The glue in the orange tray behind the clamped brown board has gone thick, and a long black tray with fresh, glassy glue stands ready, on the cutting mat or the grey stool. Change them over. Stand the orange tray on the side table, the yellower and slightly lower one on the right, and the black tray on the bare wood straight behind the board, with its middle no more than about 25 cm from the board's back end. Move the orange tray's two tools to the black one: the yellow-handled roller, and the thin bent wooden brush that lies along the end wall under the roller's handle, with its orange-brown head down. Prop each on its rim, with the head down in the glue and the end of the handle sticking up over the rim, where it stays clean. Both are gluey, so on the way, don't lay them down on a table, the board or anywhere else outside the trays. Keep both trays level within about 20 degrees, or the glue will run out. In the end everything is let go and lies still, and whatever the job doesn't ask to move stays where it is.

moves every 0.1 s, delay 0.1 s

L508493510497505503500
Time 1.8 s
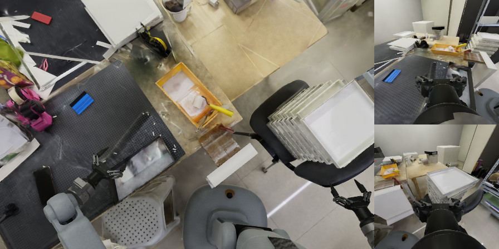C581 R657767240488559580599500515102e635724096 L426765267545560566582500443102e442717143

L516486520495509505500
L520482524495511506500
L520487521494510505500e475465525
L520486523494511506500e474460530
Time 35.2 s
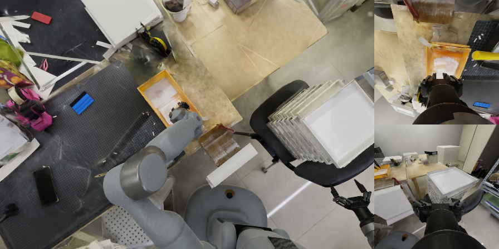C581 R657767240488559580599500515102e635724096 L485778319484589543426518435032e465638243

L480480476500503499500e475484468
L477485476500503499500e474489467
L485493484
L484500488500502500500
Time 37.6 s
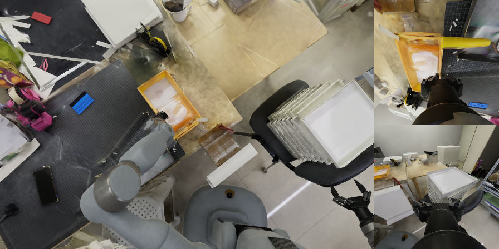C581 R657767240488559580599500515102e635724096 L463789313488589544422518441008e452644236

hold
hold
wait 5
L500500500500500500494
L500500500500500500494
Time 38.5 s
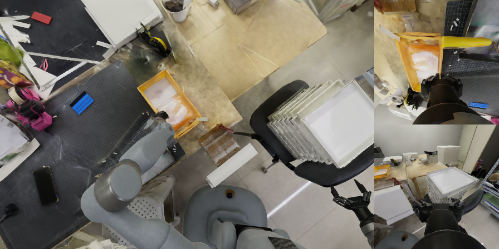C581 R657767240488559580599500515102e635724096 L464789313488589544422518440006e452644236

L500500500500500500494
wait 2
L502496501
L503492502
L510489506
L515488510
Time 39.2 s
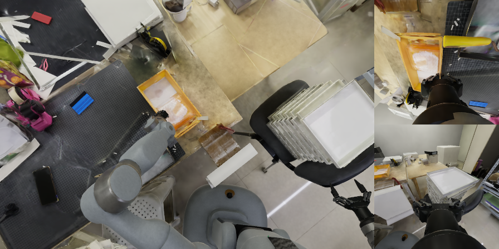C581 R657767240488559580599500515102e635724096 L464787313487589543422518440006e453643236

L518489513
L514492511
L510495508
L508496507
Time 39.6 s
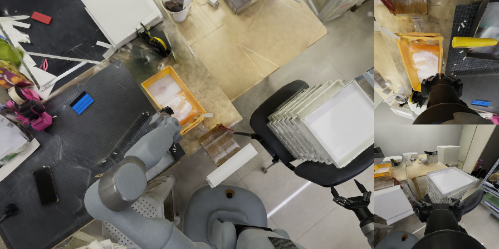C581 R657767240488559580599500515102e635724096 L469784317487589543422518440006e455641238

L507496506
L506496506
L506496506
L507496506
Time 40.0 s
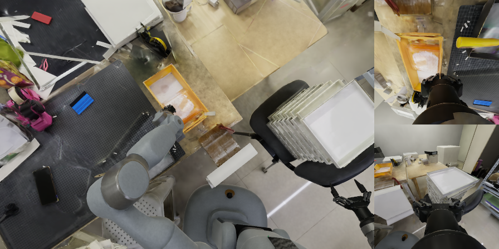C581 R657767240488559580599500515102e635724096 L472783319487589543422518440006e457641239

L506497505
L503498504
L501499503
L502499502
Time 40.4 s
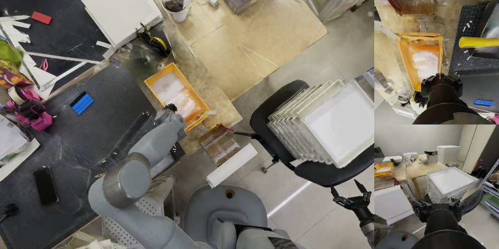C581 R657767240488559580599500515102e635724096 L473782319487589543422518440006e457641240

L502498502
L502498502
L502499502
L501499501
Le496502498
hold
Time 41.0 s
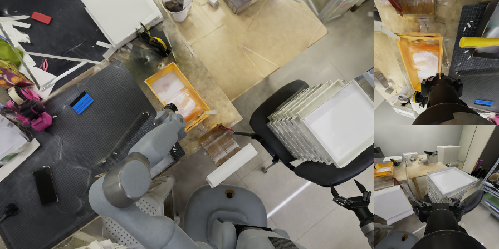C581 R657767240488559580599500515102e635724096 L473782320488589543422518440006e457641240

hold
hold
hold
L511497509
L522494518501501499495
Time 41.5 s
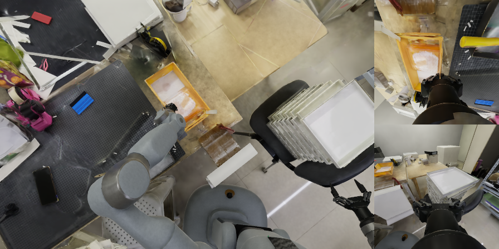C581 R657767240488559580599500515102e635724096 L474782320487589543422518440006e457642240

L528492527
L525495527
L525497528
L514497518
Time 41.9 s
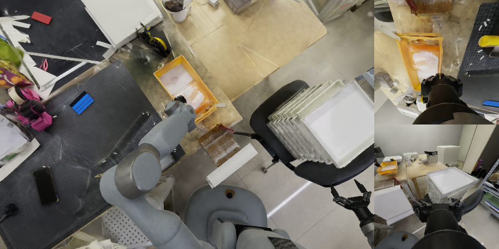C581 R657767240488559580599500515102e635724096 L484780329489589544421519441006e463643245

L515498518e507507508
L520500521500500499495e512510512
L529498528
L517497520
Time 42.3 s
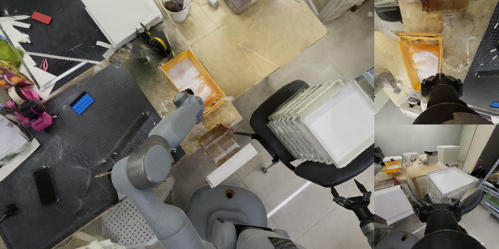C581 R657767240488559580599500515102e635724096 L494780338490589544421520442006e470646251

L517498519
L521499522
L530498527501501500495
L518497519
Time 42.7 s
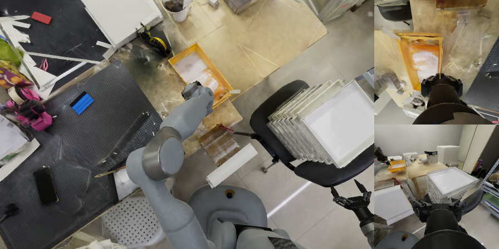C581 R657767240488559580599500515102e635724096 L501780345490589544421520442006e477649255

L518499517
L523500520
L532499525501501499495e520515511
L519498518e510511506
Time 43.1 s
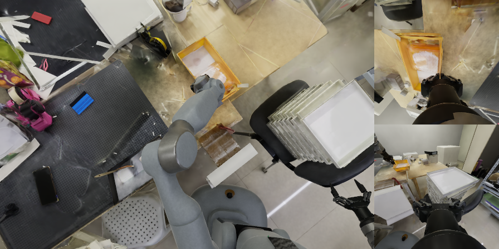C581 R657767240488559580599500515102e635724096 L511780352490589545421520442006e485652260

L518499516
L525501518
L534500521
L520499516
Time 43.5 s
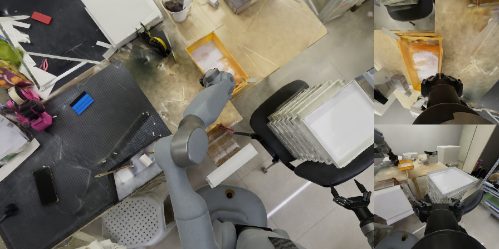C581 R657767240488559580599500515102e635724096 L521781359491589545421521443006e492658263

L519503514501500499495
L524509514
L533512514
L521506511
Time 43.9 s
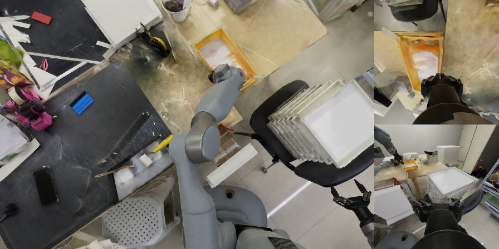C581 R657767240488559580599500515102e635724096 L531784364492589545421521443006e500664265

L510514508e507521502
L506523506e506527502
L509528502
L508519504
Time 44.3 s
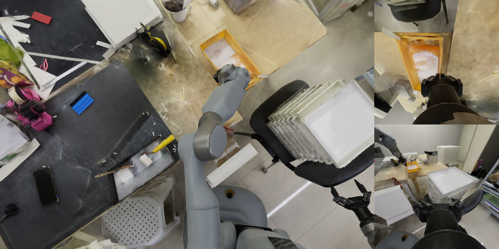C581 R657767240488559580599500515102e635724096 L536792366492589545421521443006e506673267

L504507505
L501507503
L501509503
L502511501
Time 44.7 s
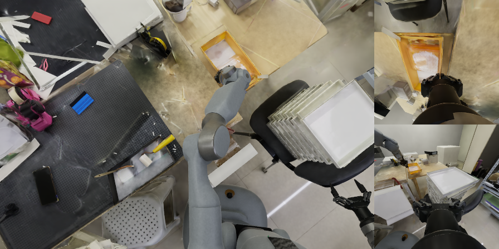C581 R657767240488559580599500515102e635724096 L537797367491589545421522443006e509678267

L501508501
L501505502
L501505502
L501505502
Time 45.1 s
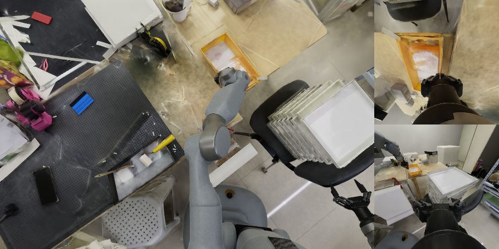C581 R657767240488559580599500515102e635724096 L538801367492589545421522443006e510682267

L501506502
L500504501
hold
hold
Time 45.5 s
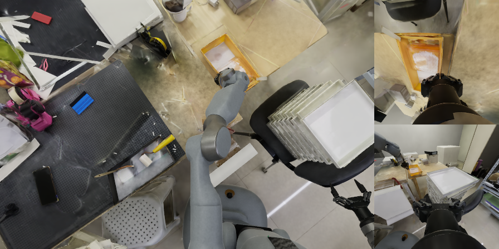C581 R657767240488559580599500515102e635724096 L538803367492589545421522443006e511683266

hold
hold
L501500501501501500520
L501500501501501500520
L499500499500500500516
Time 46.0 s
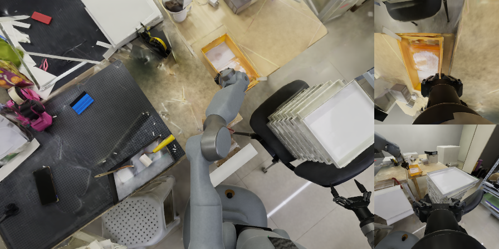C581 R657767240488559580599500515102e635724096 L538803368492588546421522444014e510683266

L499500500500500500505
hold
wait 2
L501486492
L502471485
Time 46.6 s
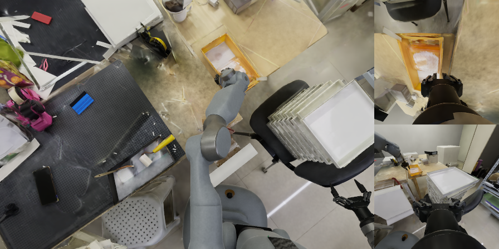C581 R657767240488559580599500515102e635724096 L538802367492588546421522443024e509681266

L501462475498497496500
L498464465496495492500
L492475463496494489500
L490485465496494488500
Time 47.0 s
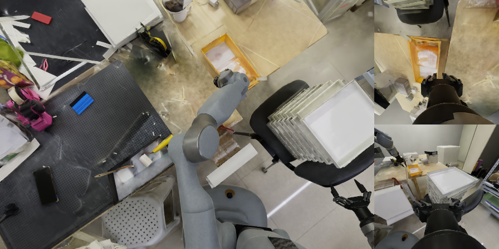C581 R657767240488559580599500515102e635724096 L535787359496589545426527438024e496666265

L491493470496496489500
L490492472497495489500
L487492470496494488500
L488494474496495490500
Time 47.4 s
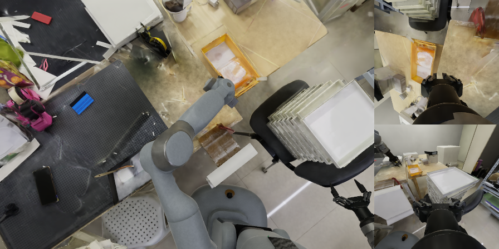C581 R657767240488559580599500515102e635724096 L529782347507591540437535430024e479660259

L489494474497495490500
L489494471497494489500e458503476
L486496473496494490500e462505477
L488496472496494490500
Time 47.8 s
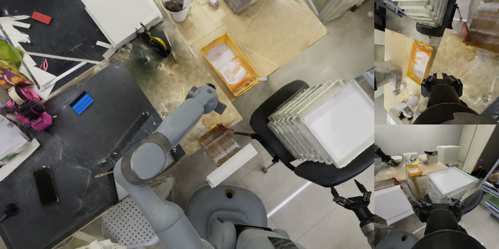C581 R657767240488559580599500515102e635724096 L522780336516591537450540423024e462659250

L487494471496493490500
L486495472496493491500
L487496470496493492500
L487496468496492492500
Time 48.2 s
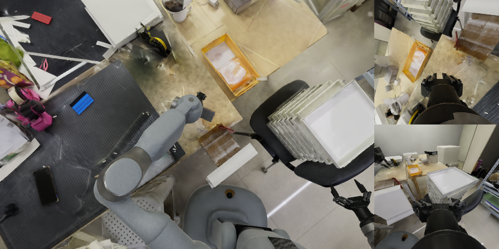C581 R657767240488559580599500515102e635724096 L515778325525591534464542417024e449660239

L487496467495492492500
L494497479497496495500
L493496479497496497500
L489495472495493496500
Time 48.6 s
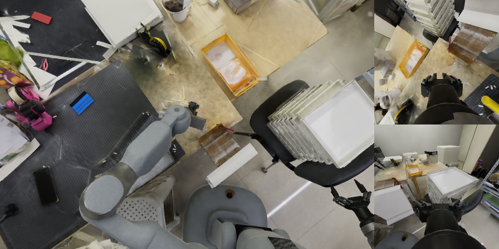C581 R657767240488559580599500515102e635724096 L510776315529590532475540412024e439662228

L486496466494491494500
L494497478497495496500
L495496478497495498500
L490495472495493498500
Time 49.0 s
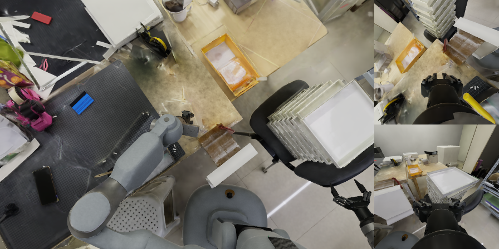C581 R657767240488559580599500515102e635724096 L504775305531590530487535407024e432665217

L488496466494492497500
L494496479497496498500
L494496479498496498506
L488495473496493498506
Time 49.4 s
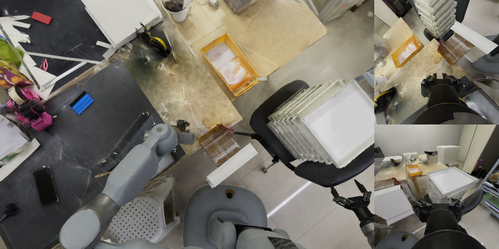C581 R657767240488559580599500515102e635724096 L499773293531591528498530405026e427670204

L487496467495492498500
L494496481497496499500
L494496481498496498500
L487495475497493499500
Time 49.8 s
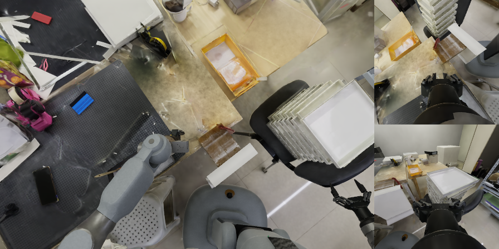C581 R657767240488559580599500515102e635724096 L494772284530592525506524403029e424677192

L485496468496492499500
L493495482499496499500
L491496483499496499500
L484496476497494499500
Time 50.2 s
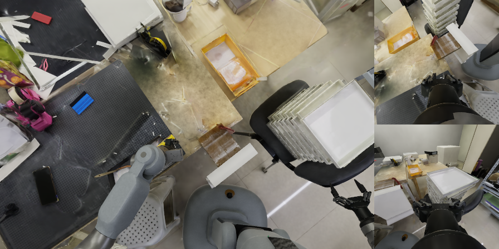C581 R657767240488559580599500515102e635724096 L489771274529593524515520403029e424687178

L481497471497492498500
L489497483499496499500
L488498483499496500500e505504475
L481498478499494500500
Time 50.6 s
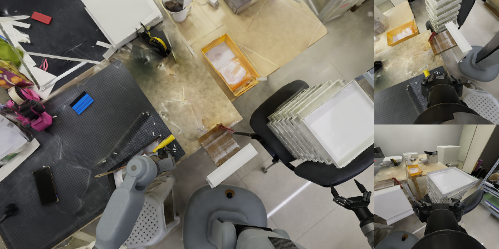C581 R657767240488559580599500515102e635724096 L482770265528593523524517404029e426693164

L477499472499493499500
L487498484500496499500
L486498485499496499500e507497478
L479499479499495499500e510494470
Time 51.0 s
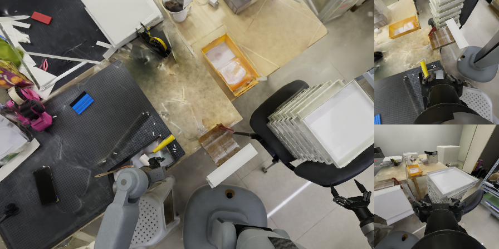C581 R657767240488559580599500515102e635724096 L474770255527593524532515407029e431695149

L475500474499493499500
L485499484500495500500
L485500485500496500500
L479501480500495499500e512490474
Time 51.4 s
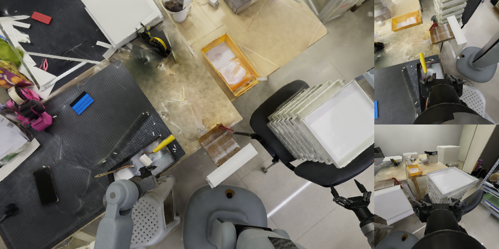C581 R657767240488559580599500515102e635724096 L466770248526593526539514409029e435694139

L474502478500493499500e514487472
L481501485500495499500
L486502489500496499500
L487504489500496499500
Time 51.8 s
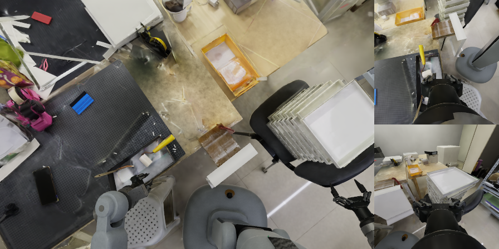C581 R657767240488559580599500515102e635724096 L458771241525593528546514412029e440691130

L488505489499496498500
L490504492499496499500e503490493
L492503493500497499500e502488494
L493502494500498499500
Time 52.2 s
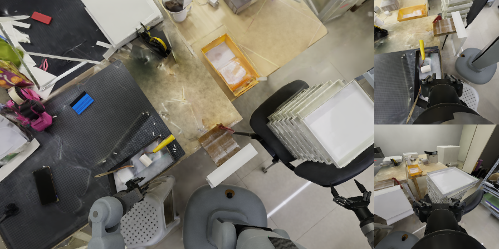C581 R657767240488559580599500515102e635724096 L454773236526592529551512415029e442690126

L493501495
L494501496500498500500
L495502496
L495502496500498499500
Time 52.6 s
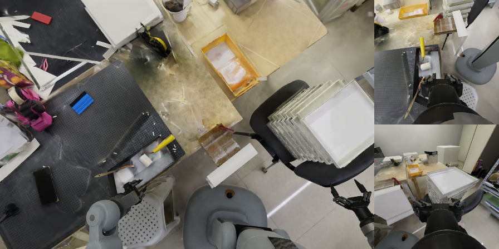C581 R657767240488559580599500515102e635724096 L452773235526592529553512416029e443689125

L496501497
L498500499
hold
hold
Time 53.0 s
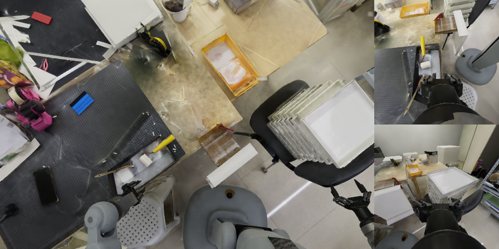C581 R657767240488559580599500515102e635724096 L451774234526592529554511417029e444689124

hold
L506513502500499500500
L510523504500498500500
L511521503
L508516505
L506514505
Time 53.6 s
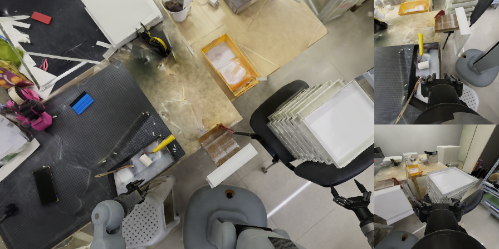C581 R657767240488559580599500515102e635724096 L454781235525592530556511418029e443691125

L504513505
L503511504
L502508503
L501507503
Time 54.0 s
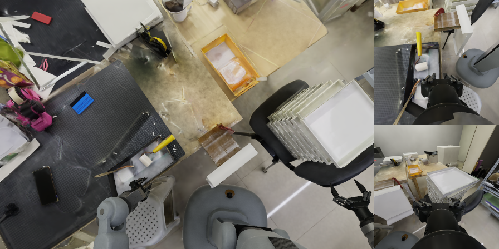C581 R657767240488559580599500515102e635724096 L456786236526592530556511418029e442692127

L501506503
L501506503
L501507503
L500506503
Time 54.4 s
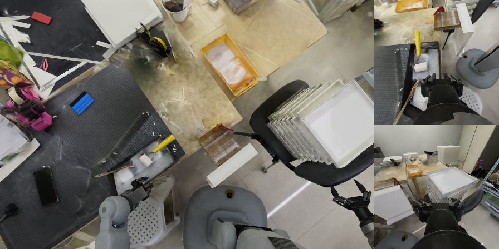C581 R657767240488559580599500515102e635724096 L457789237526592530556511418029e441693128

L500503501500499500470
L499501501500499501470
L500500501500500501481
hold
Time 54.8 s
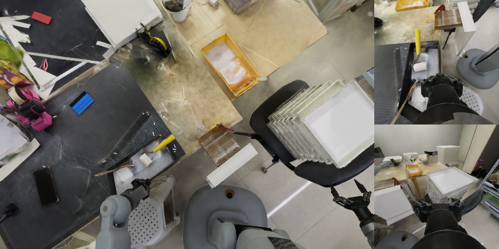C581 R657767240488559580599500515102e635724096 L456790237525592530557511418004e441693129

hold
hold
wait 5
L499488504
L498477508
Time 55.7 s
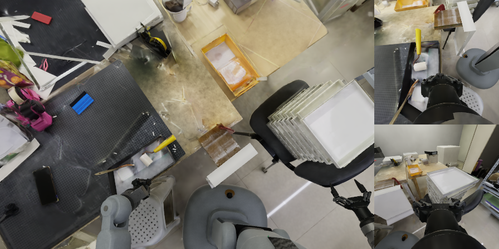C581 R657767240488559580599500515102e635724096 L457789237525593529556510418004e440693131

L497479524
L496489534
L495493537
L497497535
